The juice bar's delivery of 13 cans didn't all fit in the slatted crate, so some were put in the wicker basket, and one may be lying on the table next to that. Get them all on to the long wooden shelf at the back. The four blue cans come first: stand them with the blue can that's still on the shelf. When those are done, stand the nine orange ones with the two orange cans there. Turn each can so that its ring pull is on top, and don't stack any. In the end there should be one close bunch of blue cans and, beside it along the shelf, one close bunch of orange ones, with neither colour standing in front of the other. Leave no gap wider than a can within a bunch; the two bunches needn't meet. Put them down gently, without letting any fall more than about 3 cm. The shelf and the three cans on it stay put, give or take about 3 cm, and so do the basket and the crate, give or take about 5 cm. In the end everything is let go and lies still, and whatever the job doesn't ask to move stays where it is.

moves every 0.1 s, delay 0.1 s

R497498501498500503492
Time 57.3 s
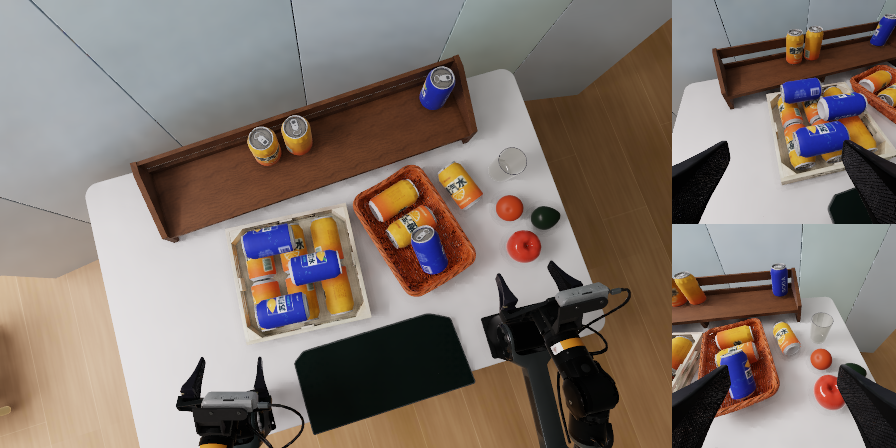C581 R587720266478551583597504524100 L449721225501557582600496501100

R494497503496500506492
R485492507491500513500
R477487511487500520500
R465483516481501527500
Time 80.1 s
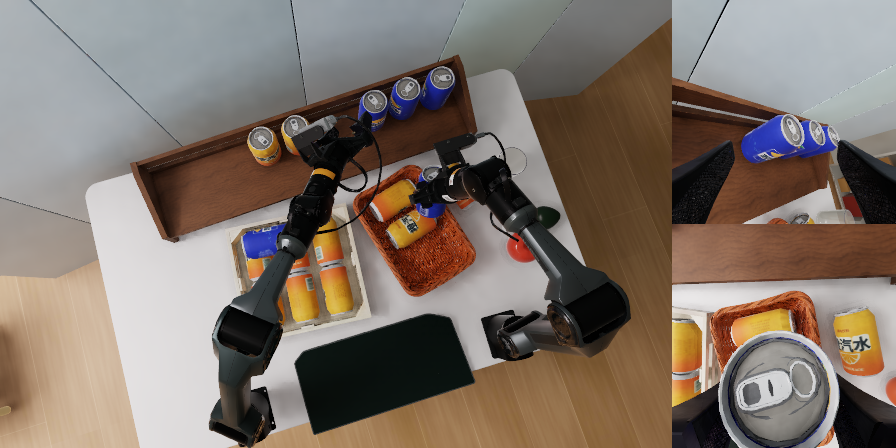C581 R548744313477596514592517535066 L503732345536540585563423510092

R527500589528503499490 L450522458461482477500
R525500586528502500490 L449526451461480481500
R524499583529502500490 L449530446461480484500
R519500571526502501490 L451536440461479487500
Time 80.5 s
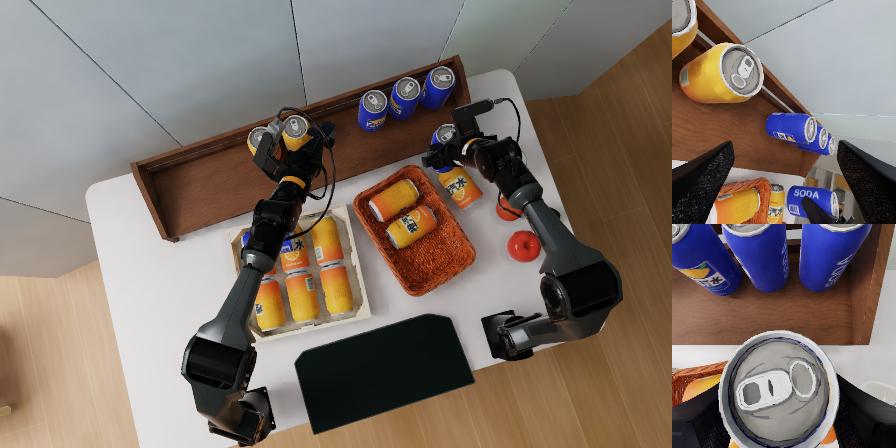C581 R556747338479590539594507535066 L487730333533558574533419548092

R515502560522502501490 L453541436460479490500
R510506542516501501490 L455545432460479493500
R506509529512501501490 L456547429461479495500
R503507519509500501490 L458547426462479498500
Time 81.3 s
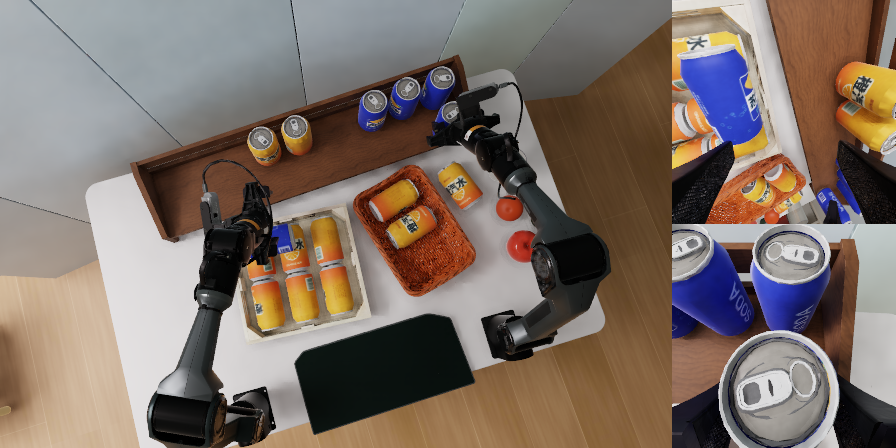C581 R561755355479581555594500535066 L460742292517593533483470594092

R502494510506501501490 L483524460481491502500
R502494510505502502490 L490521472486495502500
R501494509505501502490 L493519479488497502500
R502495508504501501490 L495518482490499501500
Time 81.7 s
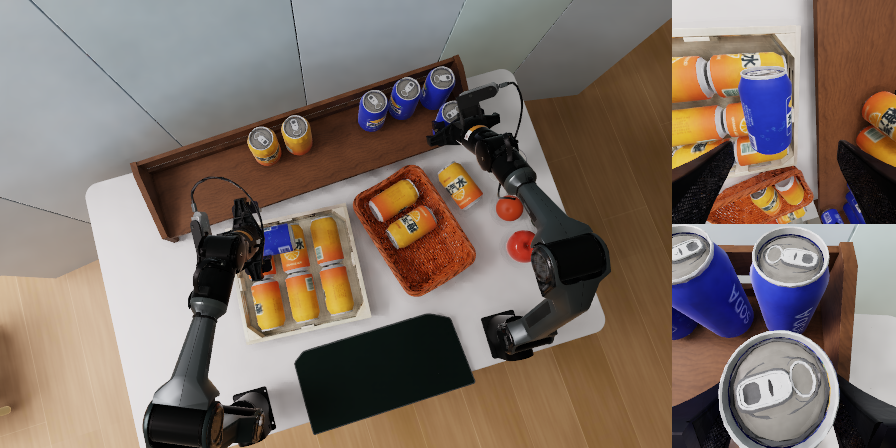C581 R561755356479580557594500534066 L457744286514595526477478595092

R502496505503501501490 L496518484490500501500
R500499503 L496518484491500501500
R500500501 L496517484491499501500
L497515487492500501500
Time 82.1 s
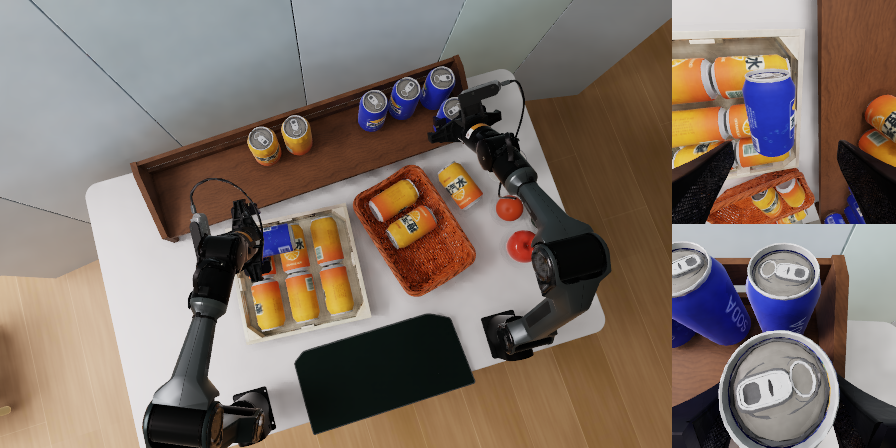C581 R561754357479578559594500534066 L456745284514596524476480595092

L498511492494500501500
L499507496497500501500
L500504498
hold
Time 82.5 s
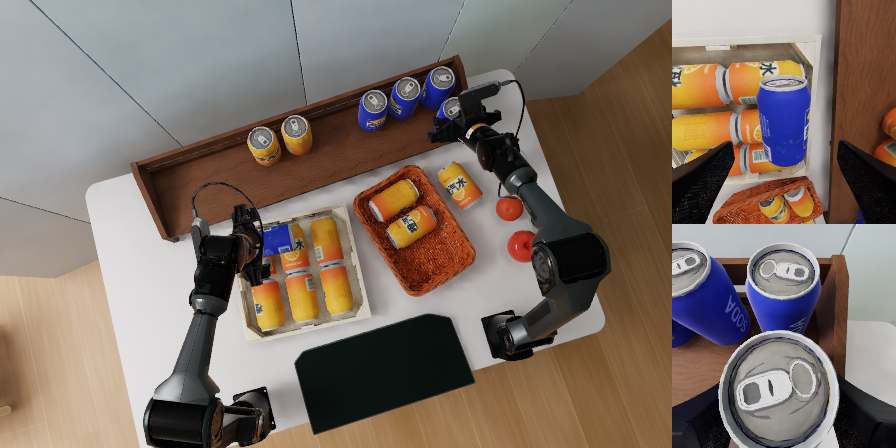C581 R561754357479578559594500534066 L455748281513597518477485596092

hold
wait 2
R500502500 L501506502
R500504500 L501512503
R500504500500500500514 L503525506
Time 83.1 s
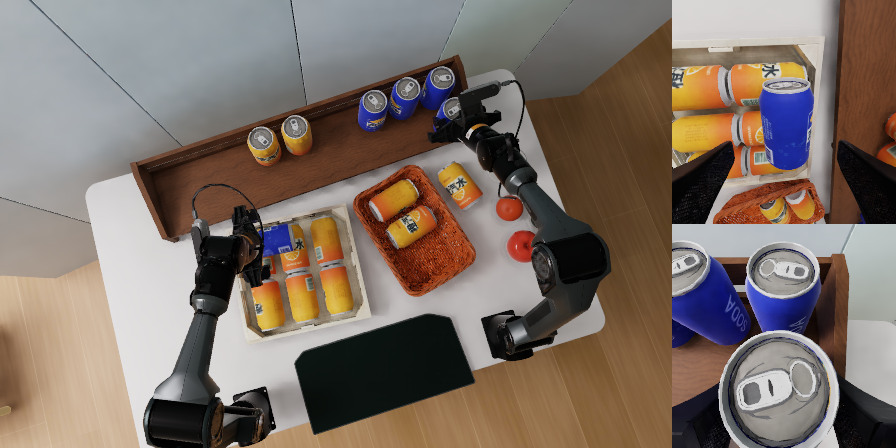C581 R561754357479578559594500534066 L455749281513598518476486596092

R500504500500500500511 L504536509502500500500
R500502500500500500508 L504537510
R500505497 L503534510
R502502492496500499500 L502526509
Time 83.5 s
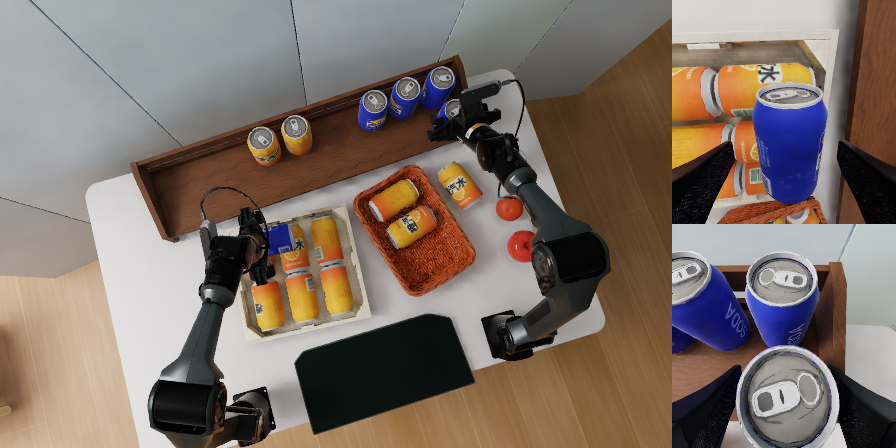C581 R561753359478576562594500533076 L457762282513598517476486596092

R503499488496500499500 L502520507
R504485486498500499500 L501511505
R504475485499500500500 L500504504
R501462491504500502500 L500501503501500499460
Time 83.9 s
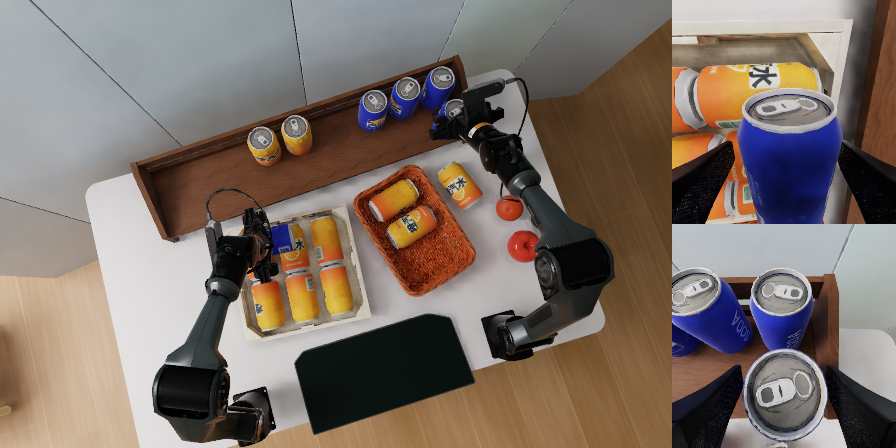C581 R561747358478574564594500533076 L457767283513598518476485596092

R499452497508500503500 L500501503501500499460
R497441504513500504500 L500501503501500499460
R495431509517500506500 L500500502501500500460
R494424509520500507500 L500493503501500500460
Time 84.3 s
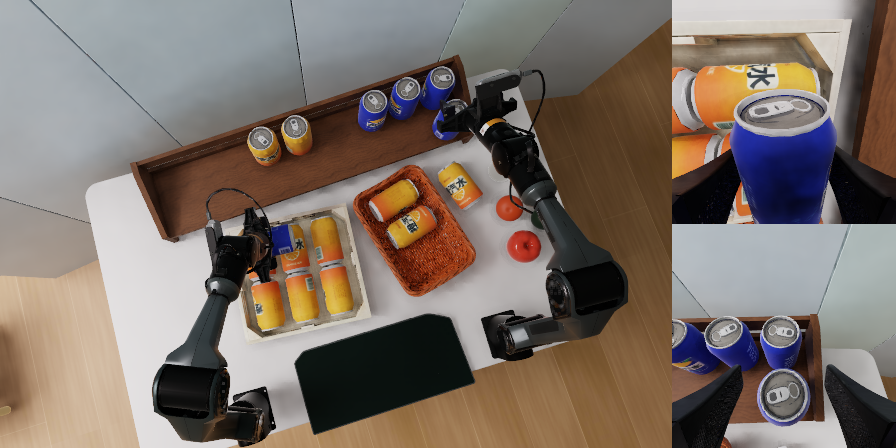C581 R562729359475564573595500532076 L457767284513597518476485596065

R493420508521500507500 L500485503502500499460
R495420503522500507500 L500471502
R496420500521500507500 L500456503
R497420494521500507500 L500452506503499499490
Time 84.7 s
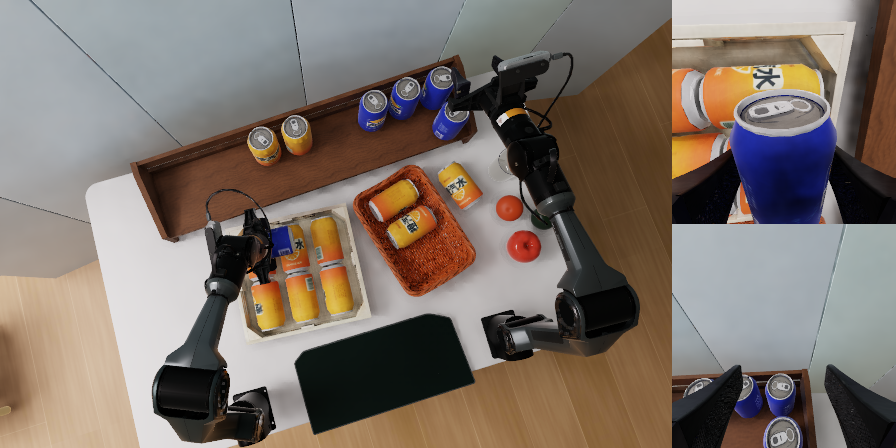C581 R561697362472537589595501530076 L457764282513598515477488596066

R497421490521500507500 L501455508505499499490
R499427486519500506500 L502468507505500499490
R501433483516500505500 L502479506504500499490
R504458483508500501500 L502484506504500499490
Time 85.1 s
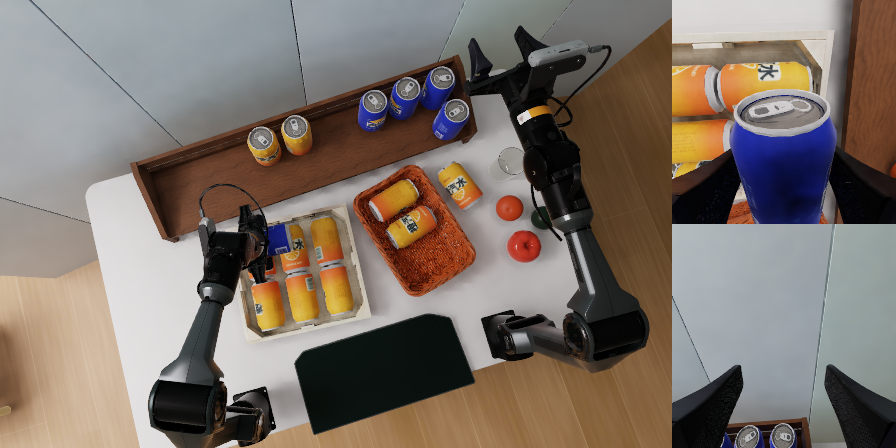C581 R562673360471514595596503529076 L456756282513598515476488596066

R505481483502500497500 L502485507505500499490
R506519488491500493500 L502485508505500499490
R506550493482499489500 L502485508505500499490
R509579495473500486500 L502487507504500500490
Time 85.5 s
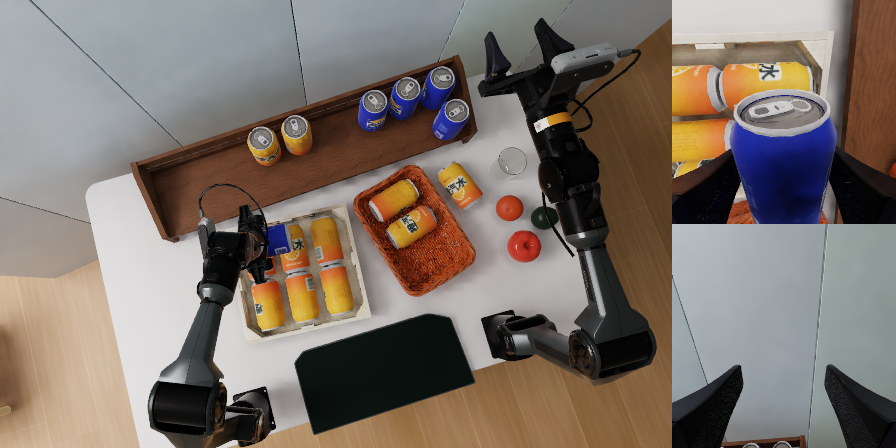C581 R565664354471511595596500529076 L456754283513598517476487596066

R512595493468500485500 L502491505
R515600488467501486500 L501496502
R517600483467501485500
R520598477466501485500
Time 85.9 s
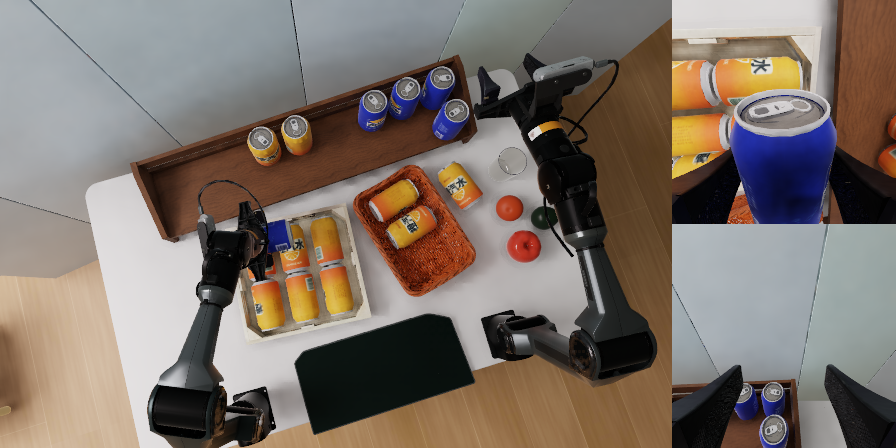C581 R569690351476542587596496529076 L457752284513597519476485596066

R523597472465501485500
R526595465465502486500
R528592459464502486500
R530587452464502486500
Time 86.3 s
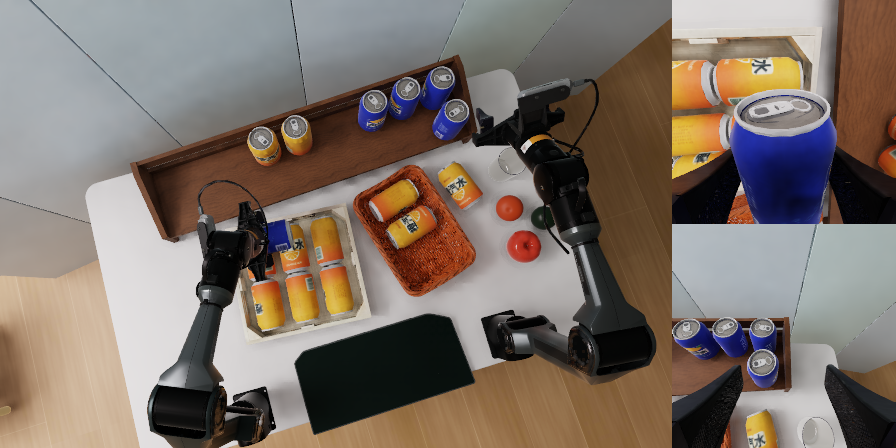C581 R575713343484567572595492529076 L457752284513597519476485596066

R531582446464502486500
R530571446466502487500
R528561447469502488500
R522545458476502491500
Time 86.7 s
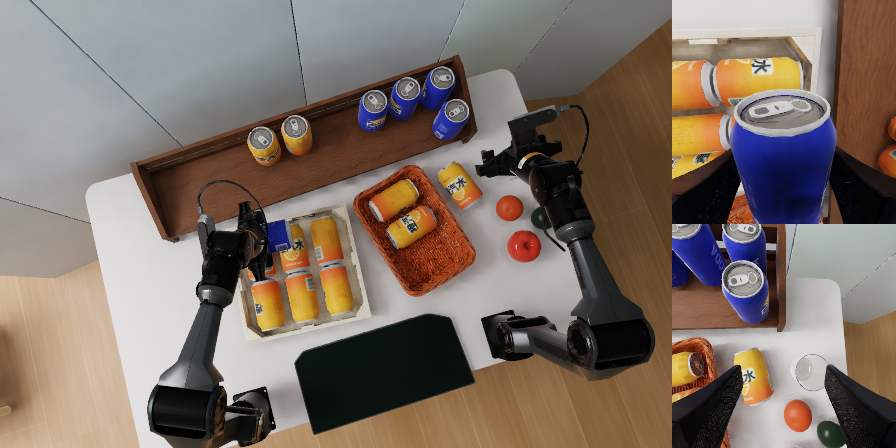C581 R584734329495588547595489530076 L457752284513597519476485596066

R517533466481501493500
R511523477487501495500
R507517484490500496500
R505515487492500497500
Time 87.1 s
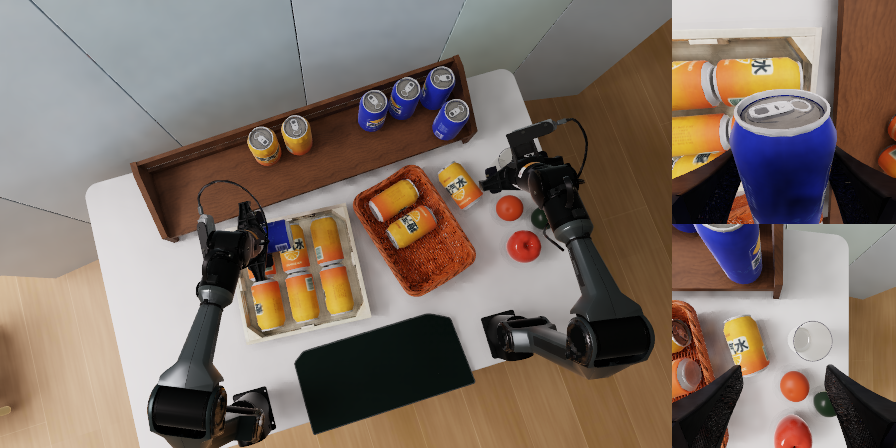C581 R588741322500594535595488530076 L457752284513597519476485596066

R505514488492500497500
R504514488492500497500
R504513489493500498500
R503511491494500498500
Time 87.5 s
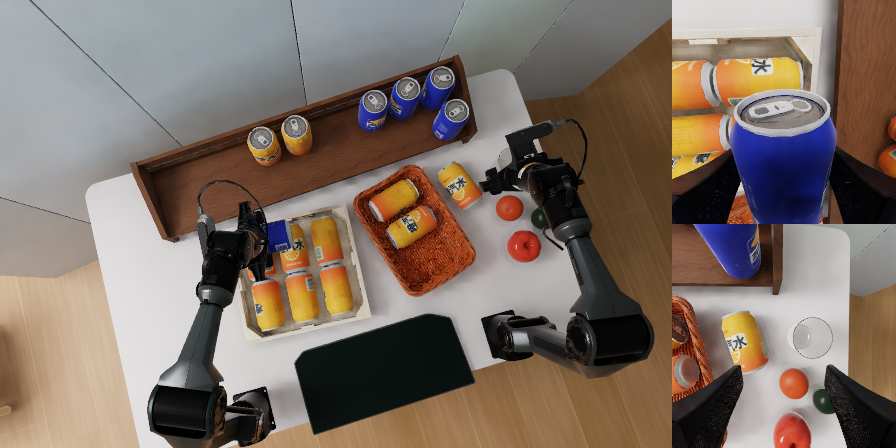C581 R589743320502595532594488531076 L457752284513597519476485596066

R502507494496500499500
R502503497
hold
hold
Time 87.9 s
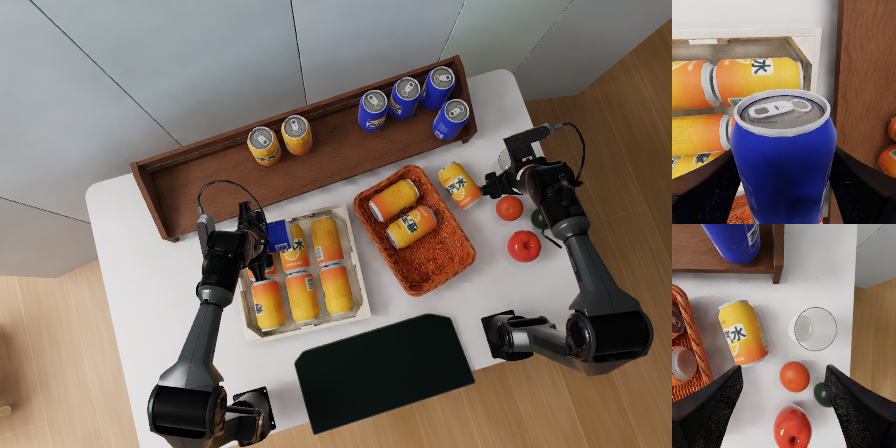C581 R589744318503596529594488531076 L457752284513597519476485596066

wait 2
L504499504502503500490
L507498509503506500490
L517496521507513500490
L526496531511519499490
L538495542517527500490
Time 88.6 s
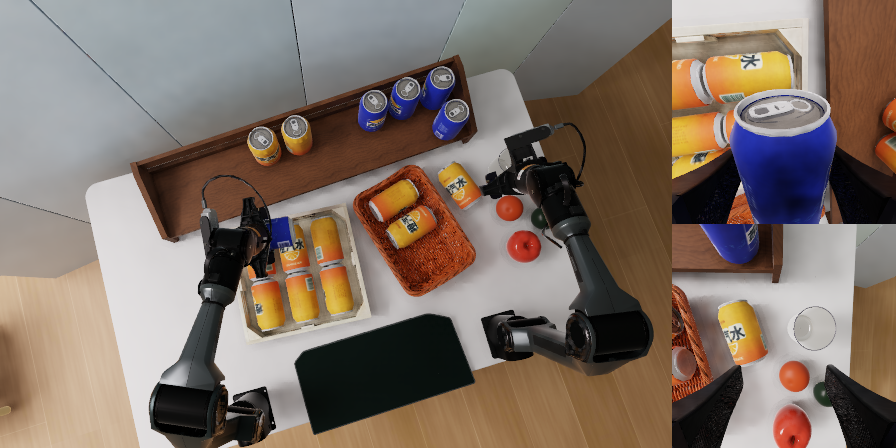C581 R590744318503596529594488531076 L460750289515596523487479597066

L547493549520532500490
L553490553523534501490
L555487553525534502490
L556485551527533503490
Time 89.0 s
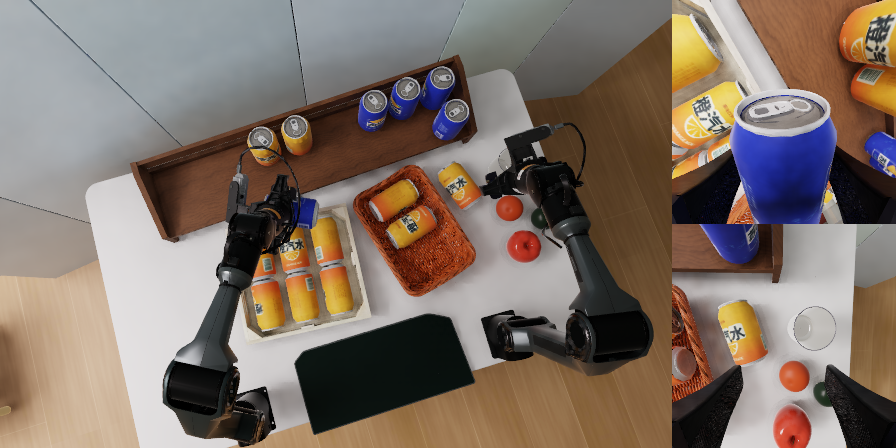C581 R590744318503596529594488531076 L476748305525590536522459588066

L557484549528533504490
L558482547529532506490
L558480546530530507490
L559479543532528508490
